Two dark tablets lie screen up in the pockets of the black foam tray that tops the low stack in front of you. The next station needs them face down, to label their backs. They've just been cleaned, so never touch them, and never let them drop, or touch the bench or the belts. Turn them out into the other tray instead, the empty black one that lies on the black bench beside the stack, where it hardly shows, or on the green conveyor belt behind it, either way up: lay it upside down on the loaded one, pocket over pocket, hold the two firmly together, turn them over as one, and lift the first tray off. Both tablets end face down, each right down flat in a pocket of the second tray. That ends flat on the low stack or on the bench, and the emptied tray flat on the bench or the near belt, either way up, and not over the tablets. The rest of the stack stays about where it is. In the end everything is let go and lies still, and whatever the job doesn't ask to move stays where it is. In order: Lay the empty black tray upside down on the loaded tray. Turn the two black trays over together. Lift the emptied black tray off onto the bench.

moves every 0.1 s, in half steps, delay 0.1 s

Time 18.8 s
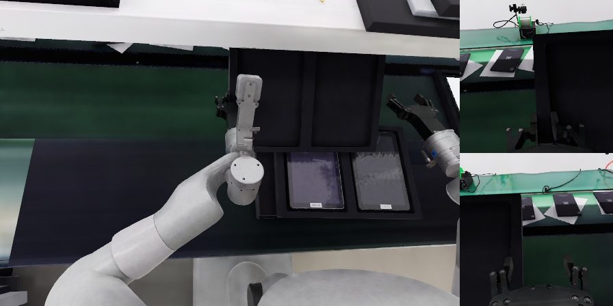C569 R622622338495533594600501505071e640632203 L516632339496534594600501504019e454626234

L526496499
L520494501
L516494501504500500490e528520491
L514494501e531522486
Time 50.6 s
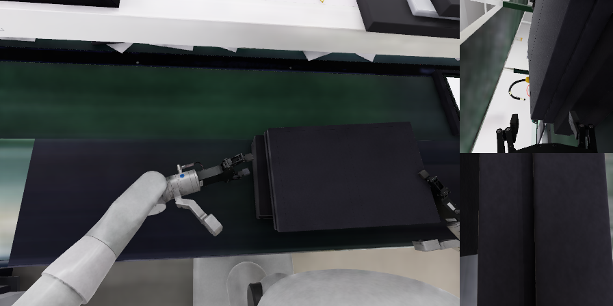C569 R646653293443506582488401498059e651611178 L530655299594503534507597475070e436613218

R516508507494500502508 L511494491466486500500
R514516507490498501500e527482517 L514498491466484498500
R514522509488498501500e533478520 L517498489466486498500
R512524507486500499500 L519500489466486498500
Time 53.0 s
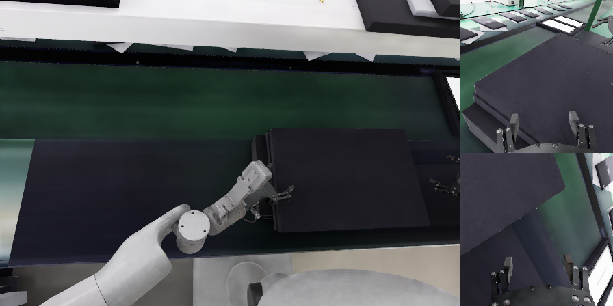C569 R665650298486572568536440571072e661590174 L548646289579530553559480422070e434609207

R488490509485520525500 L508504462479496483500
R488490507487520527500 L505504474487498489500
R490490507487520527500 L503504480494500494500
R488492507489520527500 L503502488
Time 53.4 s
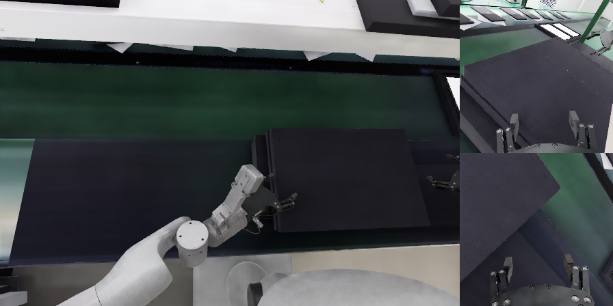C569 R662649299482577561557457570072e663591179 L549646283580527553559462429070e433609204

R486492507491520528500 L503504488
R484496505490520532500 L503504490
R484496505490520532500 L503504490
R484494505492520532500 L502504492
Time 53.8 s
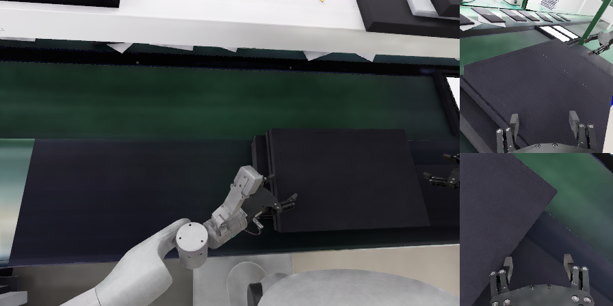C569 R658648300473577557575480563072e664594182 L549646283580526553559461430070e433609203

R482494503492518532500 L502504492
R482496503494520532500 L500502494
R480496503496520532500 L500502496
R480496501496518532500
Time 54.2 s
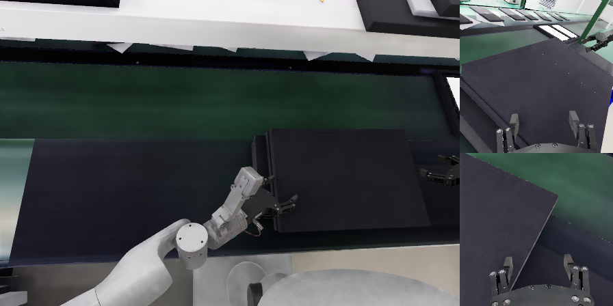C569 R654647300463573557585501552072e663598183 L549646282581526552559461429070e433608203

R484498501498516530500
R490498503499514522500
R490498501499512518500
R488496501501512520500
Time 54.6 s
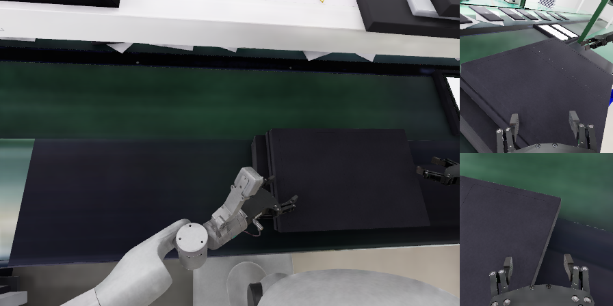C569 R650647300457567560588518543072e660602182 L549647282581526552559461429070e433608203

R488498499499512520500
R492500502499510516500
R492498502501508514500
R496498500500506508500
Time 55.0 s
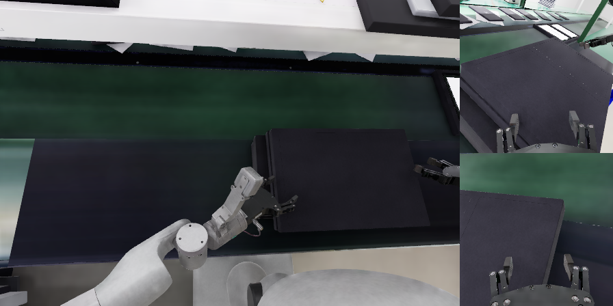C569 R648646301453562563588529537072e658606181 L549647282581526552559461429070e433608203

hold
hold
hold
hold
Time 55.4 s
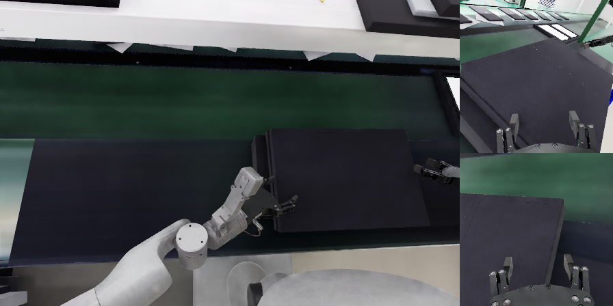C569 R648646300453561564588531536072e657607181 L549647282581527552559461429070e433608203

hold
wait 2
R492520496502498500500 L499520490
R487540489 L499540478500498500500
R489544487 L501544482
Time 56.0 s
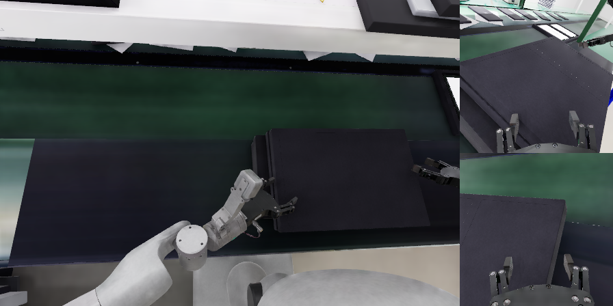C569 R647647301453560564588530537072e656607181 L549647281581526552558461429070e433608203

R490534491498498502500 L503534490
R492520496 L506518498
R492512498 L508510500
R490506499 L510504503
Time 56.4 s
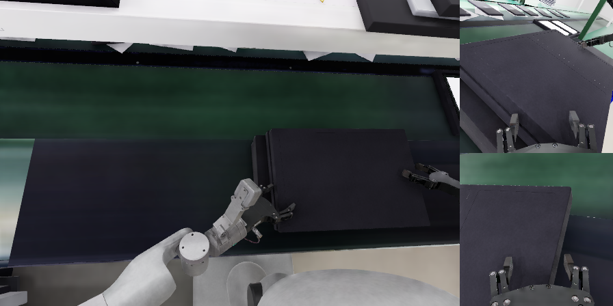C569 R645653299451560563587531537072e655608180 L550654278581526553559461429070e435611201

R488502499 L510502505
R488502497 L510500505
R486502497 L510500505
R486502497 L512500505
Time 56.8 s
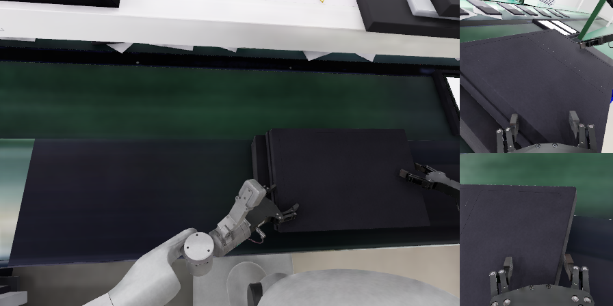C569 R642654299451560564587531538072e654609179 L553655278581526553559460430070e437613201

R486502497 L512502505
R482502497 L512500503
R478500495 L512498501
R476490497 L508490500
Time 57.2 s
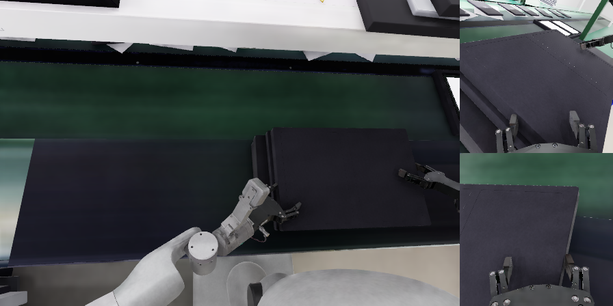C569 R643654299454561565589529536073e653609179 L554655279580527554560461430071e438614201

R474482497498496504500 L504480500
R455466516500494504500 L485466517
R438456533502494504500 L468452534
R430462546502494504500 L461460548502498500500
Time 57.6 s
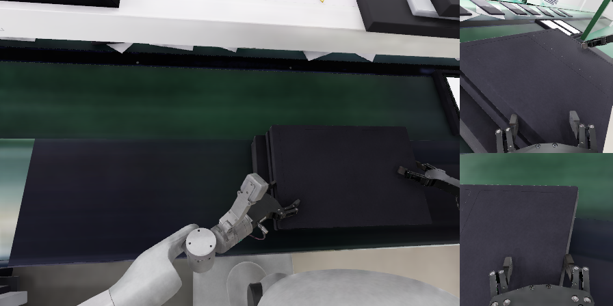C569 R640651301455562564589529534073e654611181 L551652282580528553560460431071e436613203

R431476553502494504500 L461472552
R431478557502494504500 L461478554502498500500
R446480535502492506500 L476484537
R448484539502492506500e518504543 L480488541502496500500
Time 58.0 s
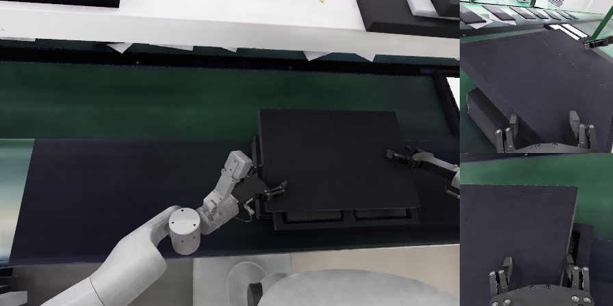C569 R631647312455562564589529534073e655616190 L543648292578529555563461432071e433608206

R443494549500494504500e519506557 L475492553500496500500
R439494557500494504500 L471490563502494502500
R450492539500494506500 L482488545e508514506
R452490542500494506500 L484488545500496500500e510518509
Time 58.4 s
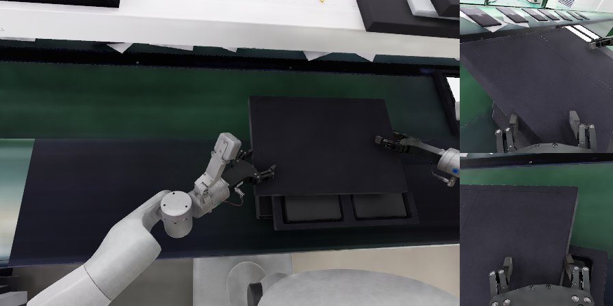C569 R624647322455562564589529534073e657618201 L536648302575532559567463435071e433609209

R447494551500494504500e513502565 L479490555498496500500
R443490563500494504500e512498573 L475488565502494500500
R456490542500494504500 L488486545
R458488544500494504500 L488488545500498500500
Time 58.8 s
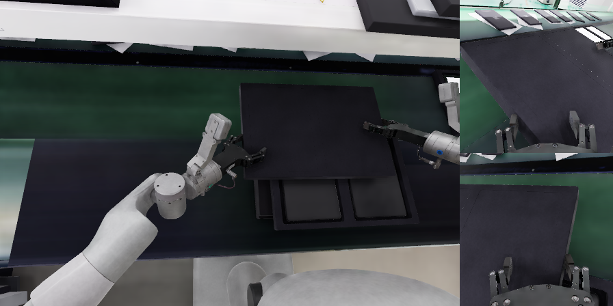C569 R618647333455563563589530534073e658619213 L530648313571534562571464439071e435612212

R451496552500496504500 L483490557498496500500
R447492563500496506500e496498572 L479486567500494500500
R458492544500496506500e505486554 L490488548
R462490544500494504500 L492486546502496500500
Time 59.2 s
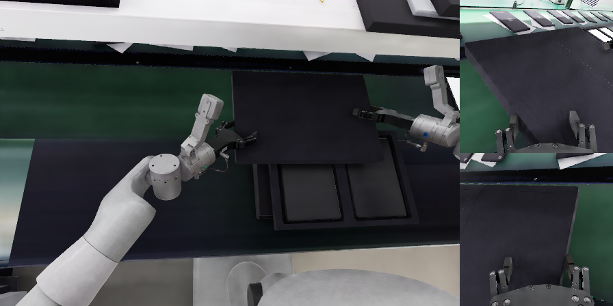C569 R612648343454563563589530534073e657620225 L525649325567537564574465443071e437614217

R455496554 L487490555500494500500
R451492564 L483490567500494500500
R458490546 L491490550
R460494546e491486552 L492492548502498500500
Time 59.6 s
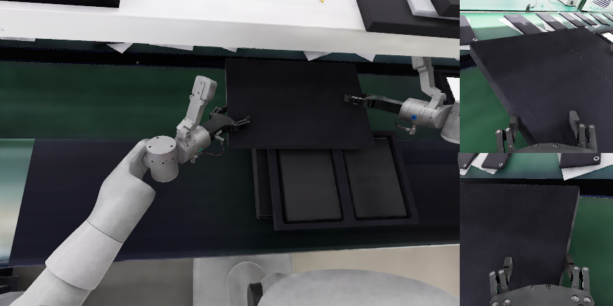C569 R607648354454563562589531535073e654620237 L520649336563539567578466446071e440616223

R457504556e487482561 L489500556500498502500
R457502562498496502500 L489498564500496500500e530518542
R462494544 L496494546e523516529
R464510538 L496510540
